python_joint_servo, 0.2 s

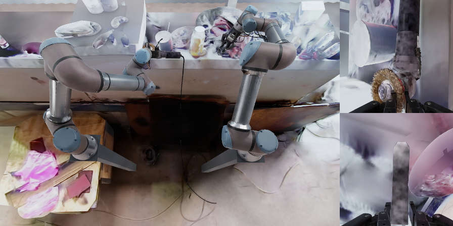R joints 80 -37 58 -94 -71 -130, 758 -414 20, -20 37 -90, -89 -46 1, 31. L joints 39 -57 106 -171 -57 -131, 652 135 97, 71 0 -71, -71 -1 -71, 14. Camera -203 -17 1087, 37 0 -93, 1 -100 0
right.servo_j([1.392, -0.649, 1.009, -1.649, -1.239, -2.268])
right.gripper.move(0.031)
left.servo_j([0.677, -0.989, 1.843, -2.981, -0.997, -2.285])
left.gripper.move(0.014)

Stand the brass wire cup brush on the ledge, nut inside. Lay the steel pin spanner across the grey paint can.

right.servo_j([1.392, -0.652, 1.007, -1.645, -1.239, -2.266])
right.gripper.move(0.000)
left.servo_j([0.678, -0.988, 1.843, -2.983, -0.997, -2.283])
left.gripper.move(0.000)
